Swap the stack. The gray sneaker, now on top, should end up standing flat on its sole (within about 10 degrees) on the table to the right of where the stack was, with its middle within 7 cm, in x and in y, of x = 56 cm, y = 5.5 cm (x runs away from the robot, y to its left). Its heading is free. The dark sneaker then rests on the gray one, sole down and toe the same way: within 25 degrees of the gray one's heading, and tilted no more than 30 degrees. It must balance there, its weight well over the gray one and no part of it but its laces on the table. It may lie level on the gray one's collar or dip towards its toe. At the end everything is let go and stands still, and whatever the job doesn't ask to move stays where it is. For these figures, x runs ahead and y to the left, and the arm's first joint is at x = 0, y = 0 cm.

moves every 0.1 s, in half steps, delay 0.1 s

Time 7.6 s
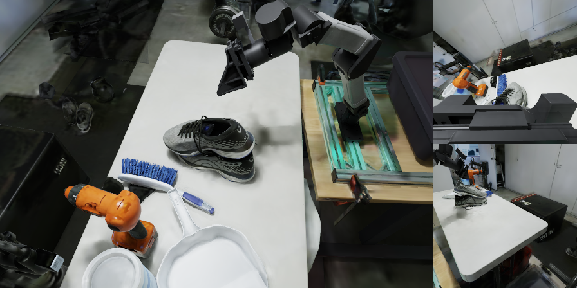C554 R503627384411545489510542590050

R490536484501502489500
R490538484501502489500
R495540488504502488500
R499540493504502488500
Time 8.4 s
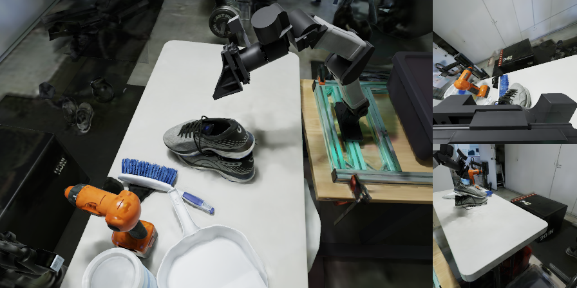C554 R501628381411544488510544589050

R501530498504502491500
R501528498504502493500
R500520500503502495500
R500510500
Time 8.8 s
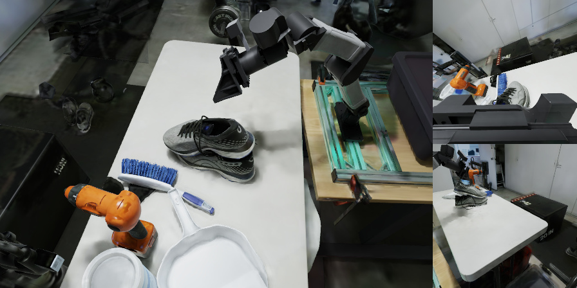C554 R501632381413548490512542590050

hold
R500494500
R500494500
R498494499
R498494499
R500494500
R500494500
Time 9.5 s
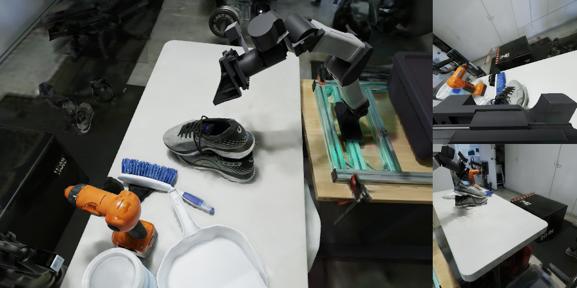C554 R501633381413549491513541590050

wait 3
R496512496501492498500
R491526491503486495500
R488546485504480491500
R483558480506474487500
R482562482506476487500
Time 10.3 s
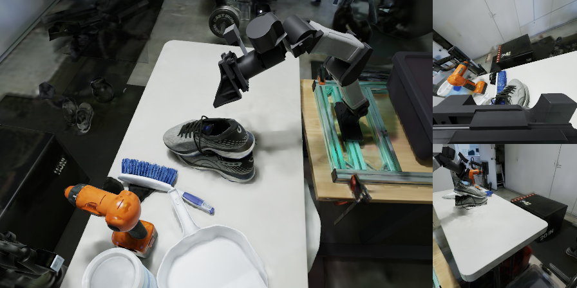C554 R501635379414550487510540591050

R481562488506480487500
R490552497506486487500
R494540499504490491500
R496532500504492493500
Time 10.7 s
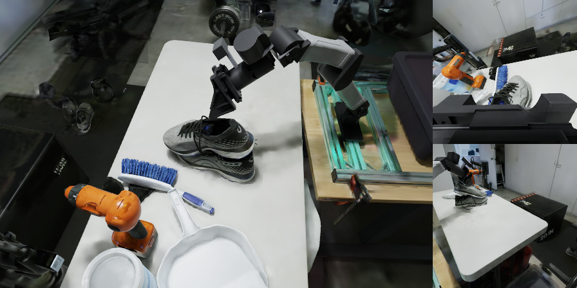C554 R498643377418554482505538592050

R498530504504494493500
R496526503503494495500
R492528503503496495500
R490526502503496495500
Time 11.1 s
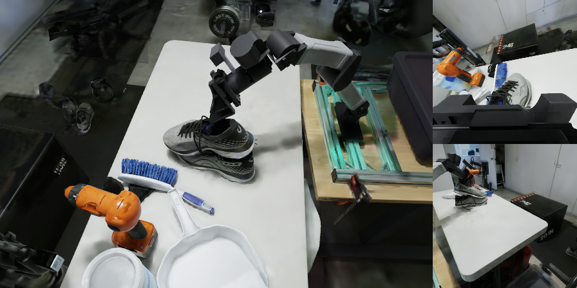C554 R498646376420557481504537593050

R490522502
R494520504502496496500
R499518506503496495500
R501516507503496495500
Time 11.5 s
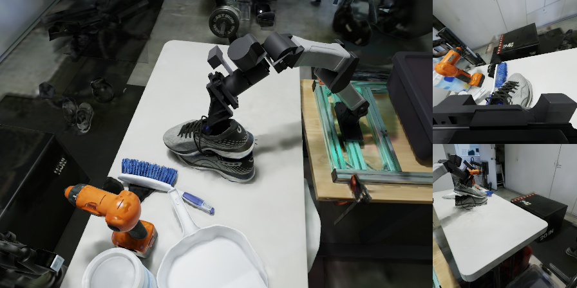C554 R497648376420557481504537593050

R501508507
R501510507
R501510507
R500510504
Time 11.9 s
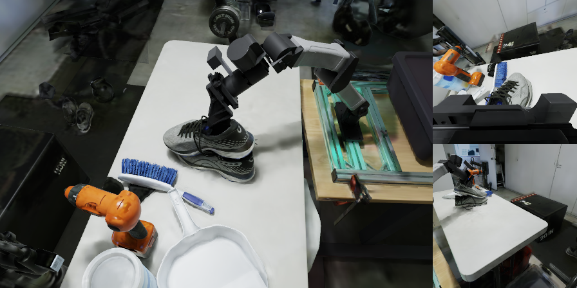C554 R497648376421558480504537593050

R501508503
R500504500
R501502498
hold
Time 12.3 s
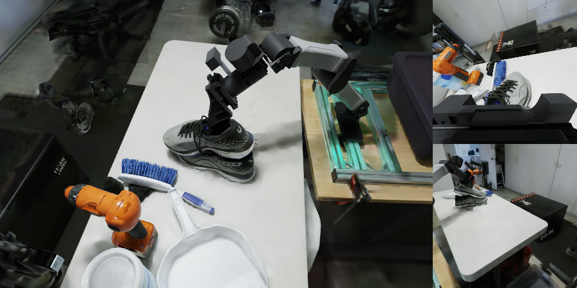C554 R497649377422559480503536593050

hold
hold
R502500501500500500460
R502500501500500500460
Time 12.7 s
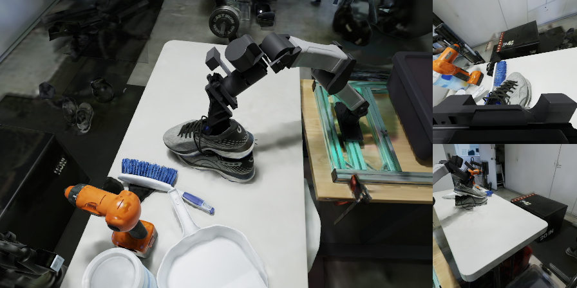C554 R497649377422559480503536593043

R504498497498500499464
R504500488496498500476
R505502482495496497479
R505502482495496497479
